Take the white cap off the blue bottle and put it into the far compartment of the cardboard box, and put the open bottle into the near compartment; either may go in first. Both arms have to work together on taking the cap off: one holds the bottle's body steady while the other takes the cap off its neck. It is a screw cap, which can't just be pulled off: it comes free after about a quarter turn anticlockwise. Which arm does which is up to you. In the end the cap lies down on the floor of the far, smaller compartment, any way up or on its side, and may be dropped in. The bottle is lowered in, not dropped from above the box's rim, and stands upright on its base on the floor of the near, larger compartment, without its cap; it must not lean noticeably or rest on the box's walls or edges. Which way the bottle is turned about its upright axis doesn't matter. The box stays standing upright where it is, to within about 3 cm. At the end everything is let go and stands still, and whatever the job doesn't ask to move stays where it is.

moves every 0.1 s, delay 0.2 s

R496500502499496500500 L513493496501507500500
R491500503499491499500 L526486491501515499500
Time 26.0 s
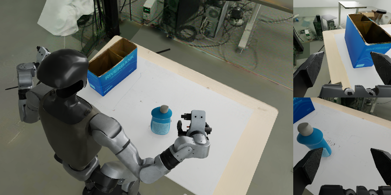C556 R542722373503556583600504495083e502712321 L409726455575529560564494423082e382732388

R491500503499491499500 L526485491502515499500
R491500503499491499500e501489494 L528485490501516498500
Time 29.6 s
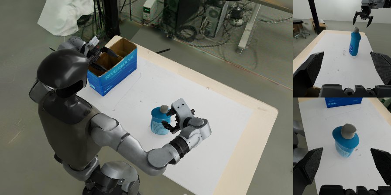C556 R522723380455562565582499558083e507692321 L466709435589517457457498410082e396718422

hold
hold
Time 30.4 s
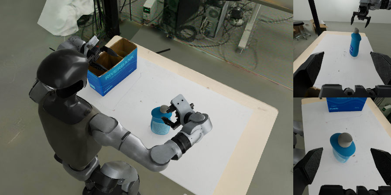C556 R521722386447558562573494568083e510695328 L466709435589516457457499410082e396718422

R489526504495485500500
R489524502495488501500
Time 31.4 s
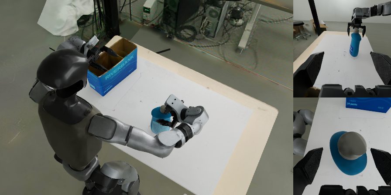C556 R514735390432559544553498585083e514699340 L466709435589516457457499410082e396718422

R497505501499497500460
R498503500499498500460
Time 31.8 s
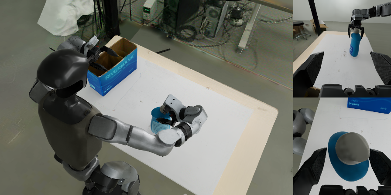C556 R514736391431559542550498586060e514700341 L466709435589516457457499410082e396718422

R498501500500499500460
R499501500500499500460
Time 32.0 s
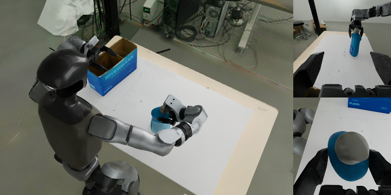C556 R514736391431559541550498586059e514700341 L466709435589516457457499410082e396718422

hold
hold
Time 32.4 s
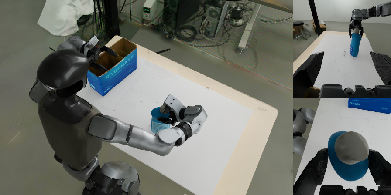C556 R514736391431559541550498587059e514699342 L466709435589516457457499410082e396718422

R490492508499495499490 L507500495501507499494
R481484516499491498490 L515501490502513498494
R480483517499490497490 L515504490501513498500
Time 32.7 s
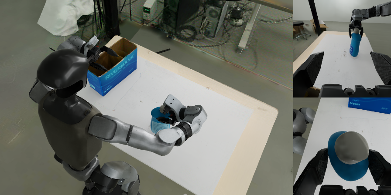C556 R513736391430559540549499587059e514699342 L466708434588515456455500411080e398717423

R480482519500490496490 L515508490501513499493
R477483520500488495490 L516507489501514499493e519492507
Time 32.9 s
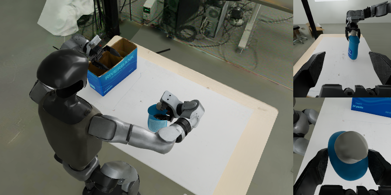C556 R508733395428560534542499591059e515698344 L470707432584514448447503415077e401717424

R478484520500489496490 L516506490502513499500e517490507
R477487521500488496490 L514506489501514498493
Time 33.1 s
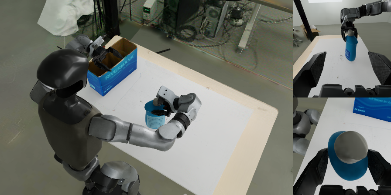C556 R505730398427562529535498593058e515697346 L473708431580514442441505420071e404716425

R476489522500488495490e500490525 L515505487500514497493
R476489522500488495490e499489527 L515505488500514498500
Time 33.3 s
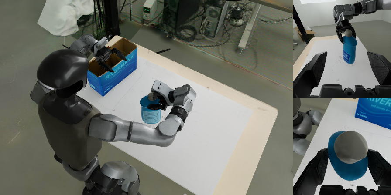C556 R501728402427564524529498596058e515696350 L475708429576513436435507425068e408714427

R485493513500493497490 L509506494501508500500
R486495511500494500490 L507506495501507500494
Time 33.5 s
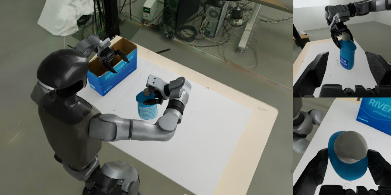C556 R496726406428567518521496598058e515695354 L478708426570511429428509431064e412713427

R488492512501494499490 L507504493500507499494
R488490514502493498490 L508502492499508499500
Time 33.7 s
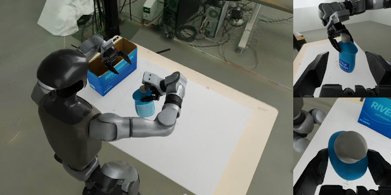C556 R494727407427567514517498598058e515694357 L479709426567512427426510433062e415711428

R492492511501495497490 L506502494499506499500
R494493509501496497490e498488510 L505503495499505500500
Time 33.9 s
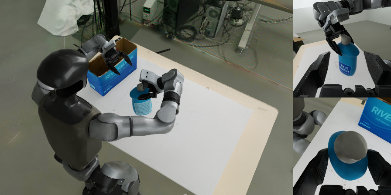C556 R490725410426567511512497599058e514694360 L480709425564511424423511437059e416709429

R495493508501497498490e498487509 L504502496499504500500
R494493507502497500490 L504502497499503500500
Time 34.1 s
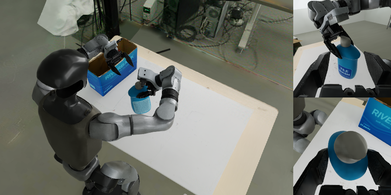C556 R489725411428569508509498600058e514693362 L481709424562511422421511439059e418707429

R493494507502498500490 L504501498499503499500
R493493508503497500490 L504501498500503499500
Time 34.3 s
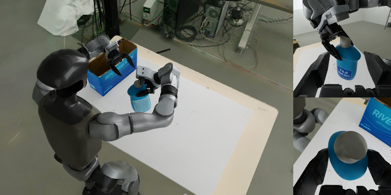C556 R489725412428569506507499600058e514691364 L482709423560511421420511441059e419705430

R494492508503498500490 L503501498500503499500
R497493506 L502502500
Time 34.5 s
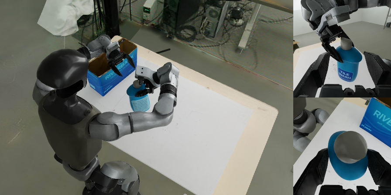C556 R487725412428569506506498600058e513691365 L482709423559511420419512443059e420703430

R499493505e499492503
R500493504e499492502
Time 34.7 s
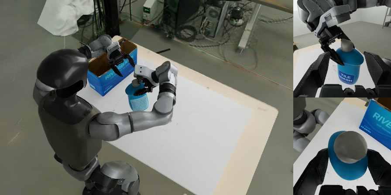C556 R487725413428569505505498600058e513691366 L483710422558511419418513444059e421702430

R499493504
R499494503
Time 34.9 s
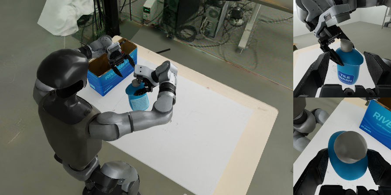C556 R487724413428569504504498600058e513690366 L483710422557510419418512444059e421701430

R499493504
R499493504
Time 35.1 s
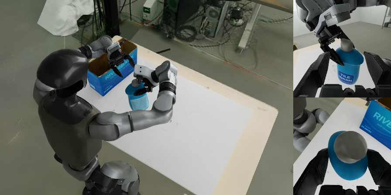C556 R487725413428569504505499600058e513690366 L483710422558510419418512443059e421701430

R499495503
R500497501
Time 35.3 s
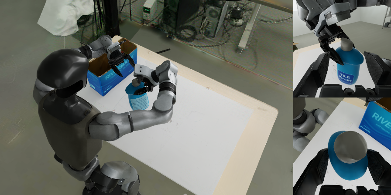C556 R487724414428569506505497600058e513690366 L483710423558510419419512443059e421701430

hold
hold
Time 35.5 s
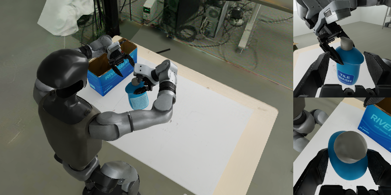C556 R486723414428569506505496600058e513689366 L483710423558510419419512443059e421701430

hold
hold
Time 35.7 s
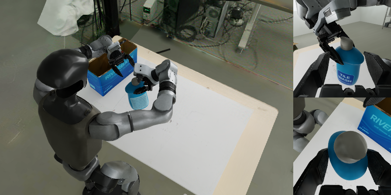C556 R487723414428569506505496600058e513689366 L483710422558510419419512443059e421701430

L505501492500503500500
L510503484500505500500
L508503487500504501500
L507503490501503501500
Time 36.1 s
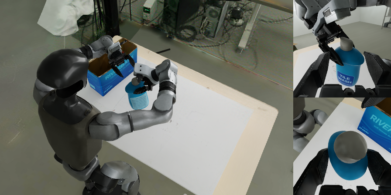C556 R487723414428569506505496600058e513689366 L485710420555509417417512446059e423701430

L507504489502503501500
L508504487502504501500
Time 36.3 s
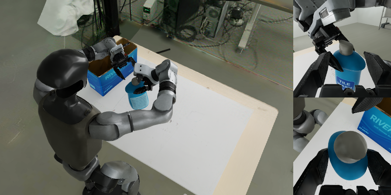C556 R487723414428569506505496600058e513689366 L486710418554509416416512448059e424701429

L505504493501502501500
L504503493501502501500
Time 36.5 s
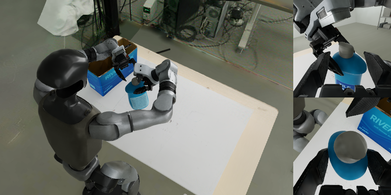C556 R487723414428569506505496600058e513689366 L487710416552510415415512450059e426701429

L503504495501502501500
L504504493501502501500
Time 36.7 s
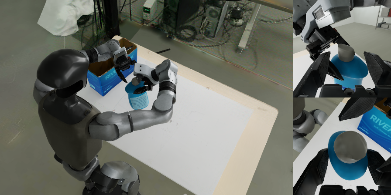C556 R487723414428569506505496600057e513689366 L488710414551510414414512451059e427701428

L505504493501502501500
L505504493501502502500
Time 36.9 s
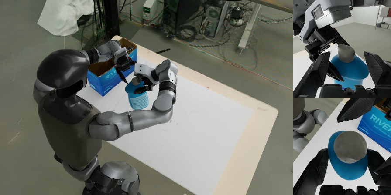C556 R487723414428569506505496600057e513689366 L489710413549510413413513452059e427702428

L505504492501502502500
R498500500 L503505495501501502460
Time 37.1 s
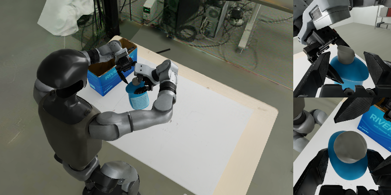C556 R487723414428569507506497600057e513689366 L489710412548510413413513453058e429701427

R498500500 L502506498501500502460
L500505499501501502460
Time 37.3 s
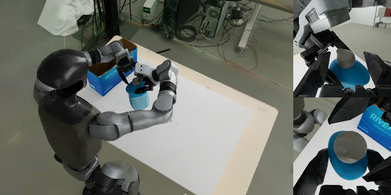C556 R487723414428569506505496600057e513689366 L490710411547510413412513454044e429701427

L500504500501500502470
L500504499500500501470
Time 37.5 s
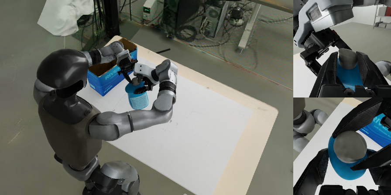C556 R487723414428569506505496600057e513689366 L490710411547511412412513454031e430701427

L500504499500500501470
L500503500
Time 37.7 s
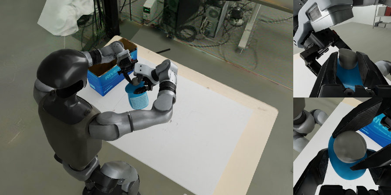C556 R487723414428569506505496600057e513689366 L490710411547511412412513455031e430701427

L500503500
L500503500
L499503499
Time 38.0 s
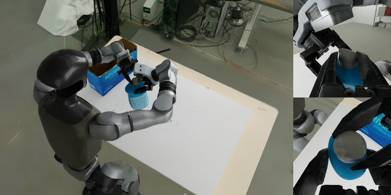C556 R487723414428569506505496600057e513689366 L490710411547511412412513455031e430701427

L499502499
L500502500
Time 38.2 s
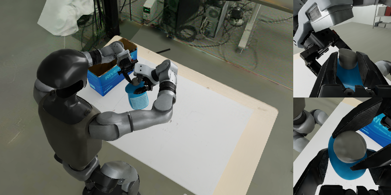C556 R487723414428569506505496600057e513689366 L490711411547511412412513455031e430702427

hold
hold
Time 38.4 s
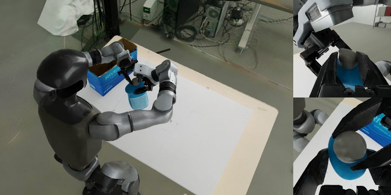C556 R487723414428569506505497600057e513689366 L490711411547511412412513454031e430702427

hold
hold
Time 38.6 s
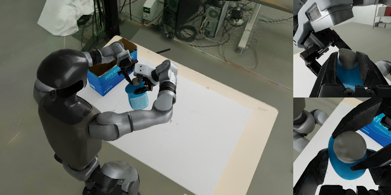C556 R487723414428569506505497600057e513689366 L490711411547511412412513455031e430702427

L500501500499492501490
L501501501498484501490
L501500498497480501490
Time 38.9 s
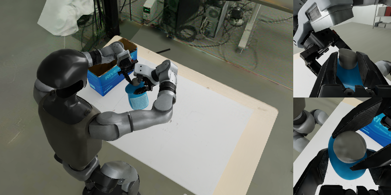C556 R487723414428569507506496600057e513689366 L491711411549511414413513452031e427702428

L502500497497480501490
L502500498497479501490
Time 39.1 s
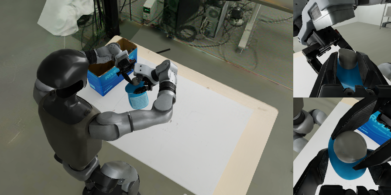C556 R487723414428569507506496600057e513690366 L491711412560509421420512441031e421702430

L502500499496479501490
L502500499496479501490
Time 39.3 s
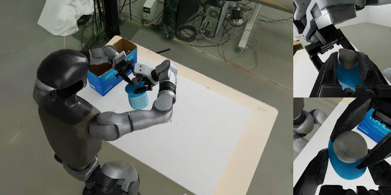C556 R487723414428569507505496600057e513689366 L491711412570508429429512431031e414702431

L501501500496478501490
L501501500496478501490
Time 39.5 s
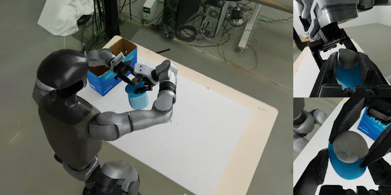C556 R487723414428569506505496600057e513689366 L492711412579507439438510422031e409702431

L501501501496478501490
L501501501497478502490
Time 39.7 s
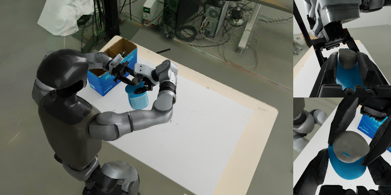C556 R487723414428569506505496600057e513689366 L492711412587505450450508414031e406702431

L500501502497478502490
L500501502497478502490
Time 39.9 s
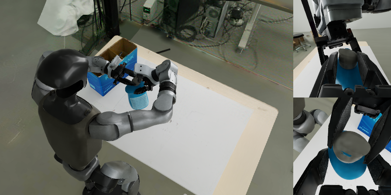C556 R487723414428569506505496600057e513689366 L492710413593505462462507408031e403702431

L499501502496478501490
L499502502497478501490e498512496
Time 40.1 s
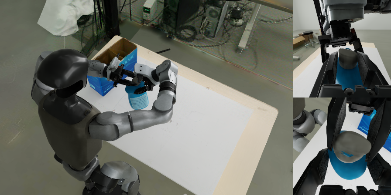C556 R487723414428569506505496600057e513689366 L492710413597504475475505403031e401702430

L499501502497478501490
L499502502497478502490
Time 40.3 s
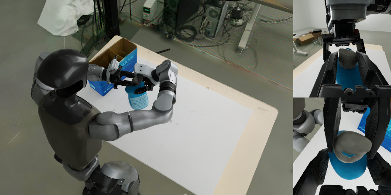C556 R487723414428569506505496600056e513689366 L492710414599504489489502401031e401704430

L499502502497478502490
L498502502497478502490
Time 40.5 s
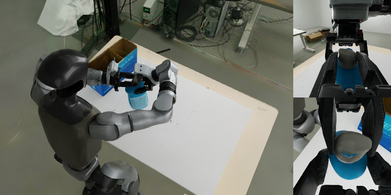C556 R487723414428569506505496600056e513689366 L492710414600504502502501400031e402706429

L498502503497478502490
L497503502497478502490
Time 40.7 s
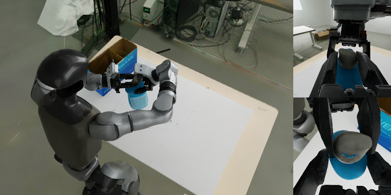C556 R487723414428569506505496600056e513689366 L492710415599504516516499401031e405708429

L497504502497478502490
L497504503497478502490
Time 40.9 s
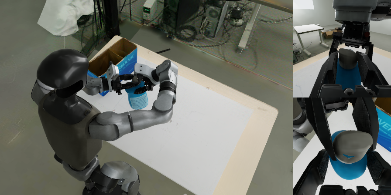C556 R487723414428569506505497600056e513689366 L492710415595504530530498405031e409711428

L497504503497478502490
L497500502498488502490e516513489
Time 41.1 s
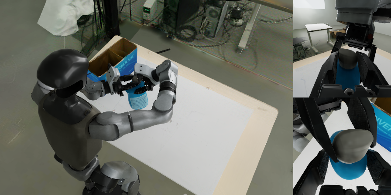C556 R487723414428569506505497600056e513689366 L492709416590505542543496410031e415714426

L497496502499498503490e502505496
L497491500500508502490
